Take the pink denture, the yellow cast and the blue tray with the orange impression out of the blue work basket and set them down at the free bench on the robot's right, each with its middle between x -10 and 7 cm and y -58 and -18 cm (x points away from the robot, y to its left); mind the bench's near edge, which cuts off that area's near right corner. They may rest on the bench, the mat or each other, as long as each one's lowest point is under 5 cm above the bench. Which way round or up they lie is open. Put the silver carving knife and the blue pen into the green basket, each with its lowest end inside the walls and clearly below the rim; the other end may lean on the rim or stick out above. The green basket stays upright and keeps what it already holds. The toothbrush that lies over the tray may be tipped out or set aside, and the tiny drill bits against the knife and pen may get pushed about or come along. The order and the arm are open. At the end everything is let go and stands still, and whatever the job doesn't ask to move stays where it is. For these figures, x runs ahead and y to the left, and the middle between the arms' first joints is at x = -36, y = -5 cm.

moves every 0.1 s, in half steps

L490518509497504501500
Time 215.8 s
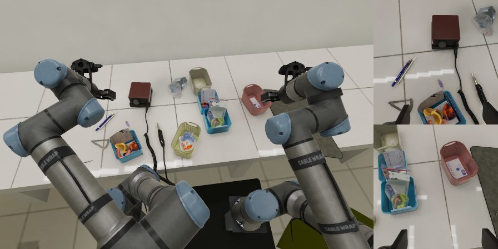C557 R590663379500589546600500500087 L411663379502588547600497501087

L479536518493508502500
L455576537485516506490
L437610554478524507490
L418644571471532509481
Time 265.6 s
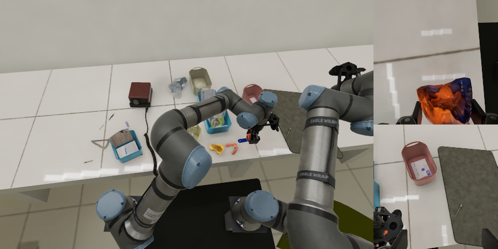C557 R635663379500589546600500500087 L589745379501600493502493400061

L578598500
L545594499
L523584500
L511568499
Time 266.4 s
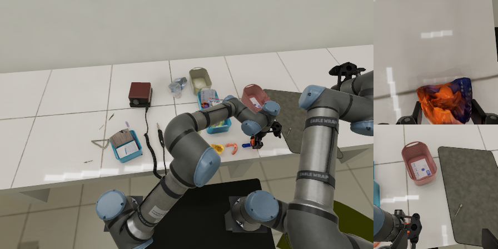C557 R635663379500589546600500500087 L596760379501600493499493400061

L501512498497500501512
L501508498500500500512
L500502500500500500512
L500498500500500500507
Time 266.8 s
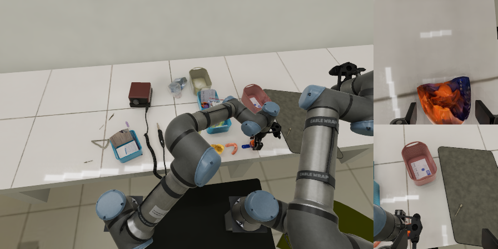C557 R635663379500589546600500500087 L597761379501600493499493400073

hold
hold
hold
hold
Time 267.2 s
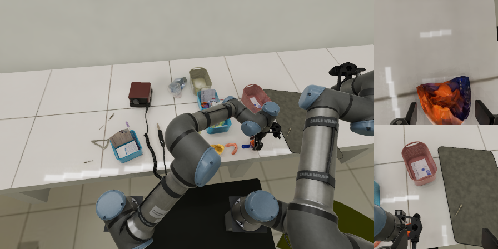C557 R635663379500589546600500500087 L596761378501600492500492400072

hold
L502476501
L502454501
L496406501
L489364501
L458332500
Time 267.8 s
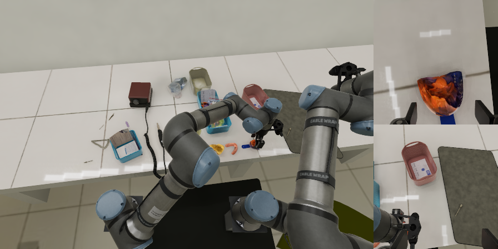C557 R635663379500589546600500500087 L596752378501600492499492400072

L427312502
L387314503
L356322501
L344342499
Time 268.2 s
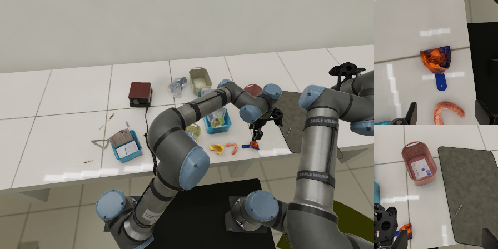C557 R635663379500589546600500500087 L585730379501600492499492400072

L342360498
L359384498
L378402498
L407426500
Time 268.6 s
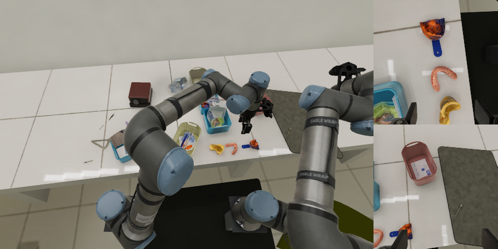C557 R635663379500589546600500500087 L567715379501600492499492400072

L430446499
L456466500
L473480499
L485490499
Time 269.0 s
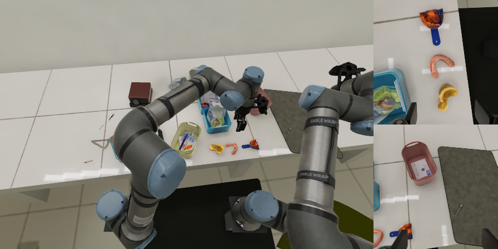C557 R635663379500589546600500500087 L561710378501600492499492400072

L491494501
L496498501
hold
hold
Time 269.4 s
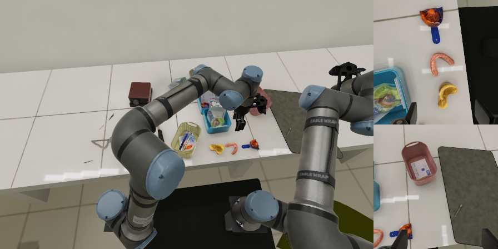C557 R635663379500589546600500500087 L560709378501600493499493400072

hold
hold
hold
hold
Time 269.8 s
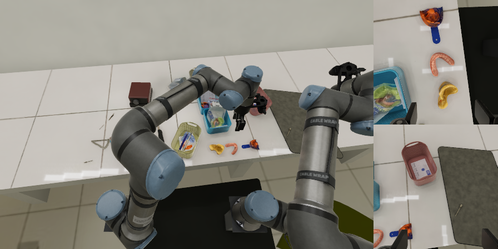C557 R635663379500589546600500500087 L560709378501600493499493400072

hold
hold
hold
hold
